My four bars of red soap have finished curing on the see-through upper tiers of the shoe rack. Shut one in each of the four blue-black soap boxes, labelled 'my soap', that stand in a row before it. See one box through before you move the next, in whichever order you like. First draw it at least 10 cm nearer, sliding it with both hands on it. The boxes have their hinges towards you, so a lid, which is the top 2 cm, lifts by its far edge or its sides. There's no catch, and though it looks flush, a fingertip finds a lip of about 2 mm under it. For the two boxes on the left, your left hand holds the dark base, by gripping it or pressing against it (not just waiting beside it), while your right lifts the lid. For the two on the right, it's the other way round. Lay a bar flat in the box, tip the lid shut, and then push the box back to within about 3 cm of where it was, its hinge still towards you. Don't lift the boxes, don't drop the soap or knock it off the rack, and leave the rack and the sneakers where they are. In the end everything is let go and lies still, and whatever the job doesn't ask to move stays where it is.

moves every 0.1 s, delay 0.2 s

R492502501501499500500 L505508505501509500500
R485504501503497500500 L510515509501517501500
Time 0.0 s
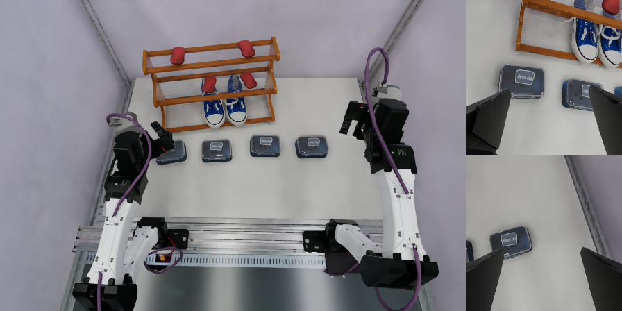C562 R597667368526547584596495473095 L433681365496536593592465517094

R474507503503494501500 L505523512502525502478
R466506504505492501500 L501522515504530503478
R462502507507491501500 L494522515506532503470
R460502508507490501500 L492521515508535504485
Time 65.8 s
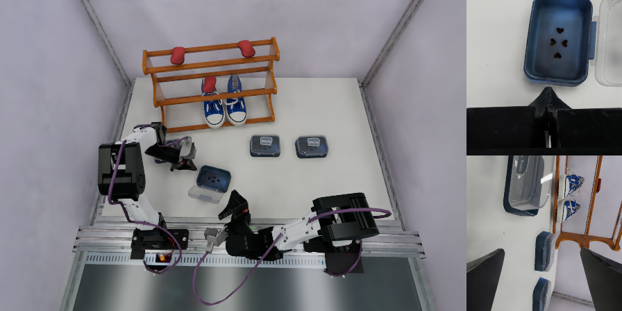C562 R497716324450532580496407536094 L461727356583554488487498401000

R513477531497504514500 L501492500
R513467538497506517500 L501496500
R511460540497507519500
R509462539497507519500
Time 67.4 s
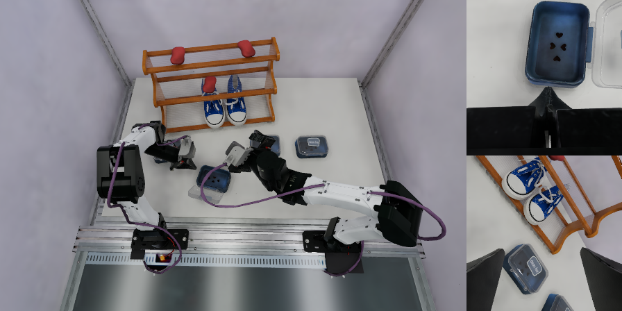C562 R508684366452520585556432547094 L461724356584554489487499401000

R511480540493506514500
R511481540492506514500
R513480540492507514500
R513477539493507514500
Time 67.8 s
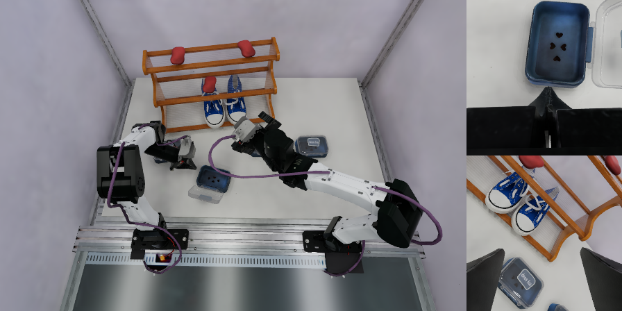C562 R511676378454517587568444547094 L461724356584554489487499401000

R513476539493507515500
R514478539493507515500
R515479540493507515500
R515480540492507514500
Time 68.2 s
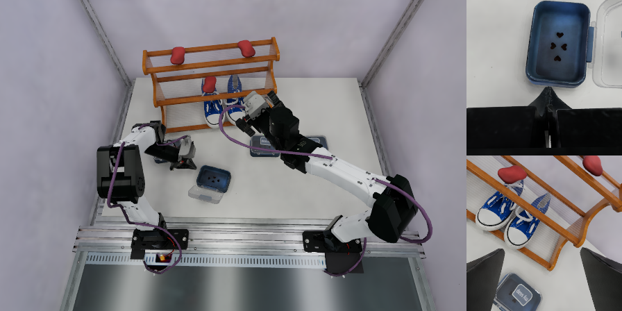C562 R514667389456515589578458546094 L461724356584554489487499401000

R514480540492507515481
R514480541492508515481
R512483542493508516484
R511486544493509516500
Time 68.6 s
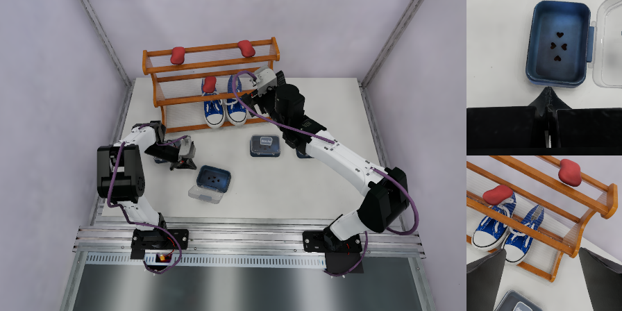C562 R517659401459513590586473543076 L461724356584554489487499401000

R509491547493509516500
R507494547493509516500
R507497535494507512500
R506501531495507510500
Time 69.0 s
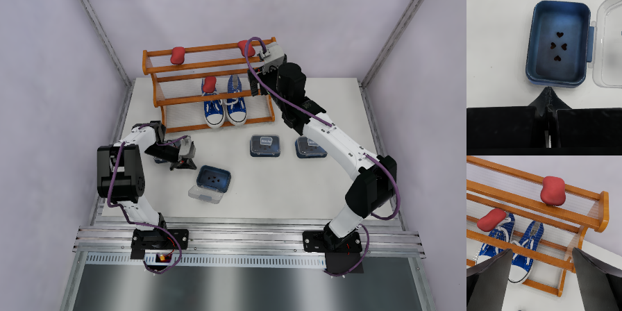C562 R517654414463512592592490538074 L461724356584554489487499401000

R505501527496506508500
R505499529498506507500
R508501525499506505500
R509504522499506502500
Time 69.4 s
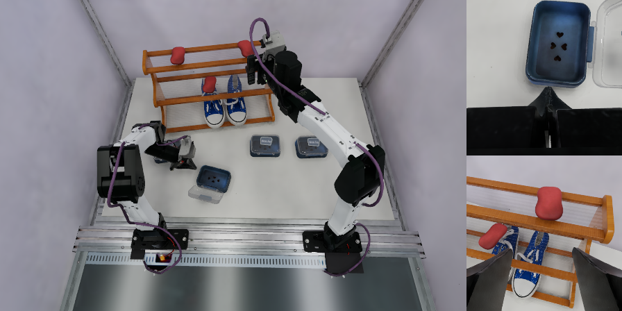C562 R515654422465512593594500535074 L461724356584554489487499401000

R509502519501506500500
R508499519502505500500
R509500518502505499500
R510499518502505499500
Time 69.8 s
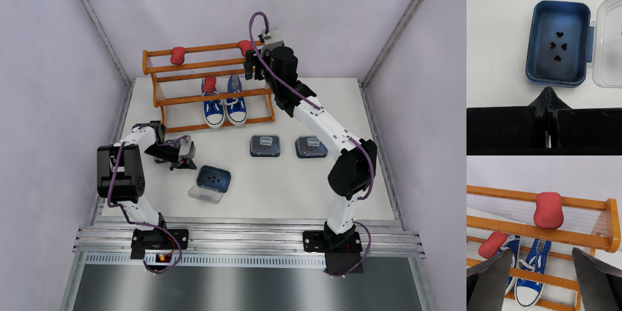C562 R514655426466512593594503534074 L461724356584554489487499401000

R510498518503506498500
R511498518503506498500
R512499515503506498500
R514498513503506498500
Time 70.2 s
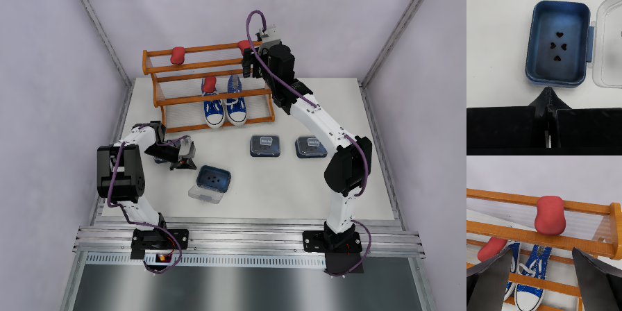C562 R513656429466512593594503534074 L461724356584554489487499401000

R515498511502506498500
R515496510503506498500
R515496510503506498500
R515497510503506498500
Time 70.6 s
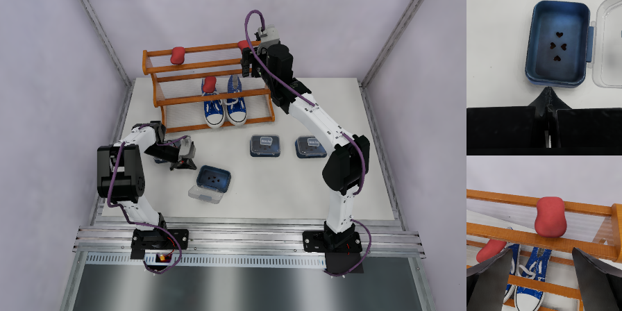C562 R512656430466512593594503534074 L461724356584554489487499401000

R514497509502505498500
R510497507502504499500
R505496504
R500497501
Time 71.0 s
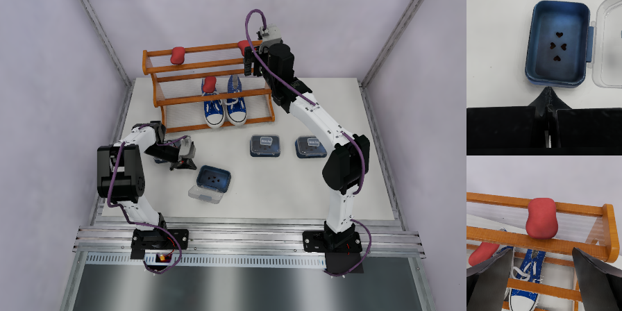C562 R516656432471511595596501530074 L461724356584554489487499401000

R498498499
R498498499
R498499499
R498500499
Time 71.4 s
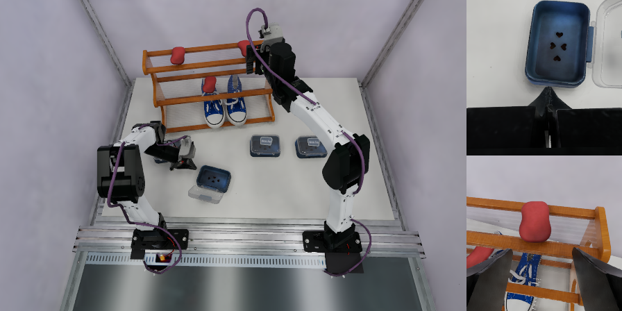C562 R517655432472510595596500528074 L461724356584554489487499401000

R498500499
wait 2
R494507504498498499500
R489513508496497498500
R486515512496497498500
R486519513495497498500
R488519513495497498500
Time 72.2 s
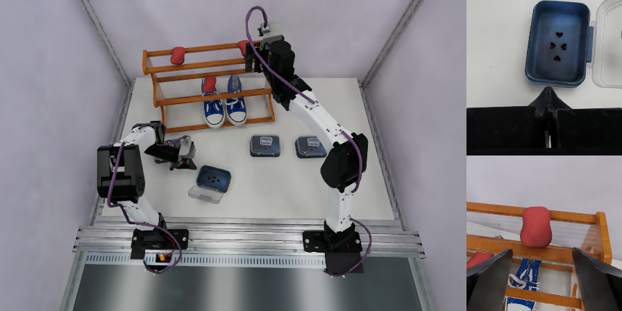C562 R515654435471509595596501529074 L461724356584554489487499401000

R490515513496497498500
R493513513497498499500
R495512511497498499500
R496512507497499498500
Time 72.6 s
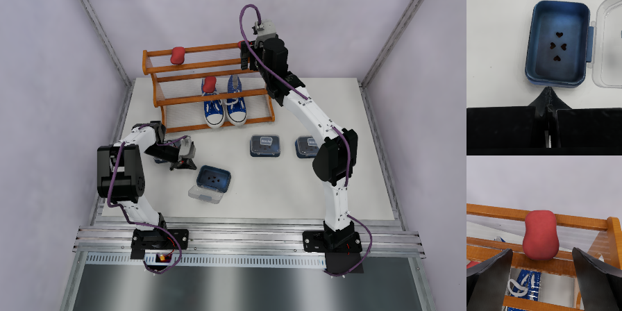C562 R512657440470510595595501530074 L461724356584554489487499401000

R497513506497499498500
R498511506497499499500
R499511506497499499500
R499511507
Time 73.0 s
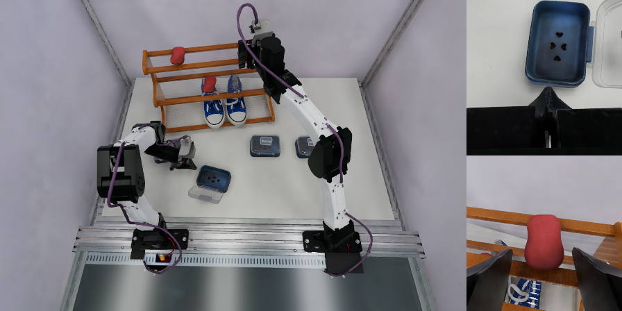C562 R510659443470510595595501531074 L461724356584554489487499401000

R499512507498500499500
R499512505
R499511503
R500507501
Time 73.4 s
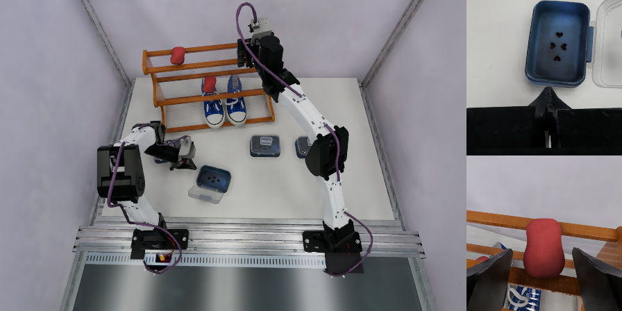C562 R509660445470510595595501531074 L461724356584554489487499401000

R500504500
R501503500
R501503500
R501503500
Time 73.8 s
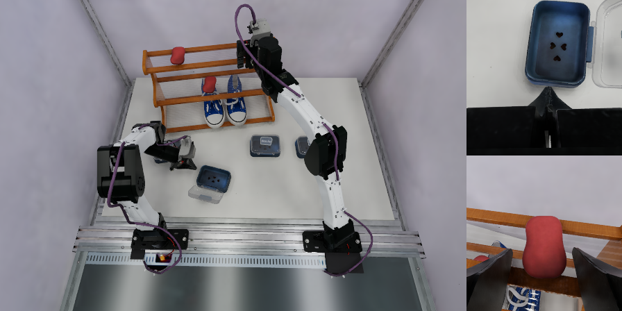C562 R509662446470511595595501530074 L461724356584554489487499401000

R501503500
R501503500
R501503500
R500503500
R500502500
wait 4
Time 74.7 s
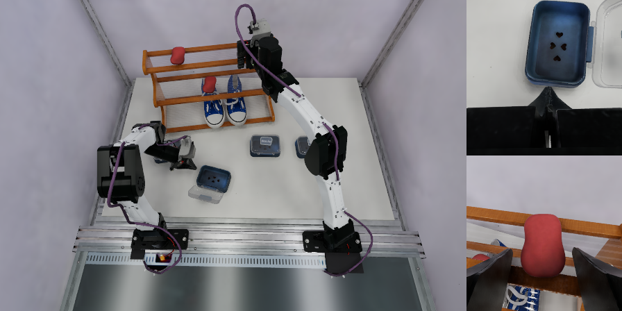C562 R509662445470512595595500531074 L461724356584554489487499401000

R499500500500500500460
R500500500500500500460
R500500500500500500465
R500500500500500500479
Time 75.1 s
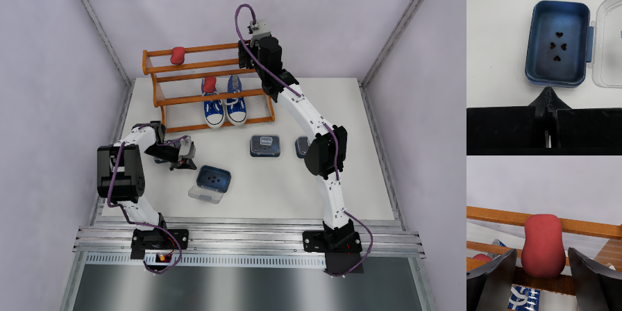C562 R509662446470512595595500531050 L461724356584554489487499401000

R500500500500500500479
R500500499500500500479
R502492494498500499490
R504483488497500498490
R507472478498501499490
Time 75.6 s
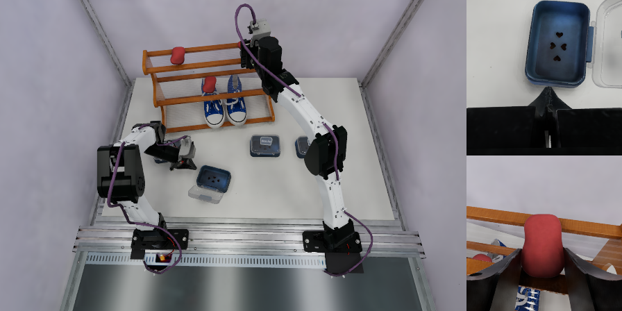C562 R509662446470512595595500531050 L461724356584554489487499401000

R509463471501502500490
R509456463505499502490
R510442454510497505490
R509444446511492504490
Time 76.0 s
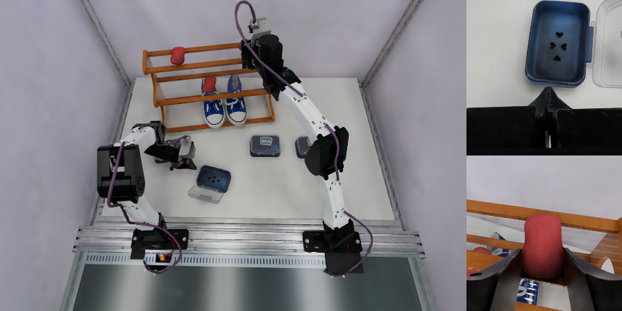C562 R511662442470518594595499530050 L461724356584554489487499401000

R506446443512488503490
R502458443511485502490
R498471445509484502490
R493486448507484501490
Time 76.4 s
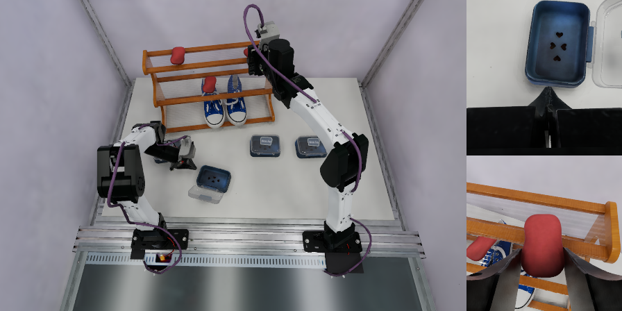C562 R515656428464518592593498537050 L461724356584554489487499401000

R488495450506484501490
R484501452506485501490
R482503453506485502490
R481502455507486502490
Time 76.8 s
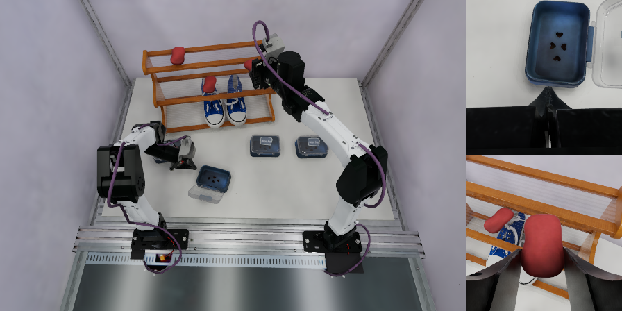C562 R515661415453521586587497549050 L461724356584554489487499401000

R482501458507486503490
R482500459508487503490
R481501460507486503490
R481503459507486503490
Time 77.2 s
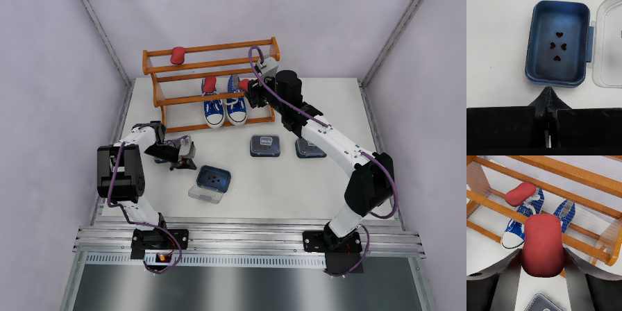C562 R510671404443525579581497559050 L461724356584554489487499401000

R481503460507486503490
R481505459507486503490
R481505460507486503490
R481506460506486503490
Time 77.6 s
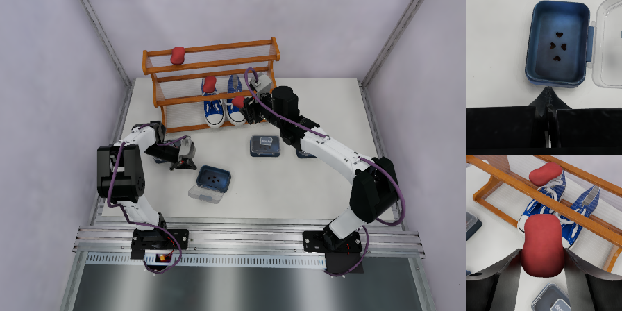C562 R505681393435528571573497569050 L461724356584554489487499401000

R481506461506487503490
R482507461506487503490
R482508461506487504490
R482510462505486504490
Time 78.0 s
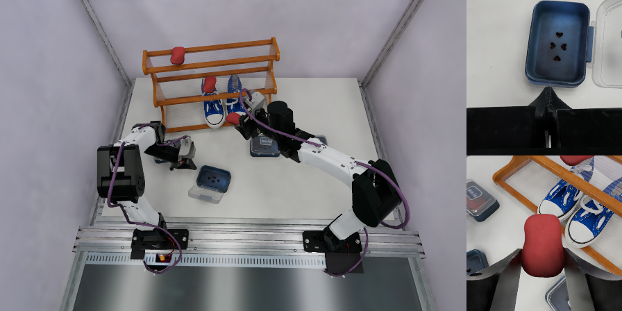C562 R500690383428531562564497577050 L461724356584554489487499401000

R482510464505486503490
R482511465504486503490
R482514465503486502490
R482520463502486501490
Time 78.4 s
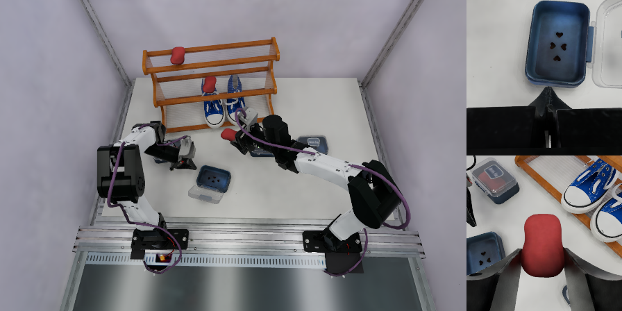C562 R496699373421533552555497584050 L461724356584554489487499401000

R482524463502486501490
R482528462501486501490
R483529462501486501490
R487519471502490501490
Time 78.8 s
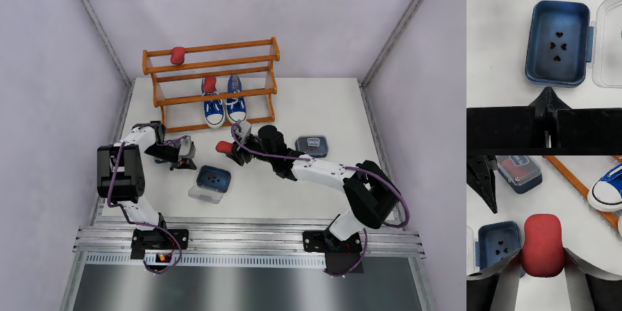C562 R491707364416535542544498590050 L461724356584554489487499401000

R487513474503491502490
R488508478503492503490
R489509478503492503490
R491511478502492502490
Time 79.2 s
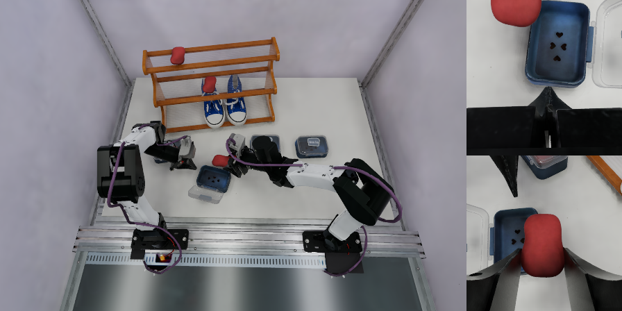C562 R488713357414537535537499593050 L461724356584554489487499401000

R494507483502494502490
R494505485501495502490
R495504487501496502490
R494506486500496502490
